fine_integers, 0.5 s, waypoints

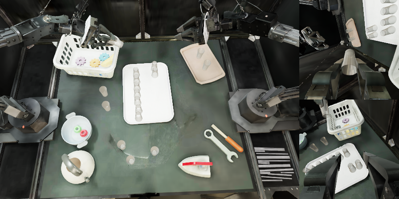R 235 -139 262, 20 89 -41, 92 -31 -23, 45. L 216 109 251, 10 -88 -45, 18 47 -87, 31. Camera -295 -3 842, 41 -2 -91, -5 -100 0
23466,-13945,26175,-18207,-11129,-9596,4518,21634,10890,25136,1498,25303,-15290,3148

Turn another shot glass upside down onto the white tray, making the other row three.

23841,-8751,25783,-15180,-10293,-11583,4602,24037,5282,25568,-168,23552,-18442,2616
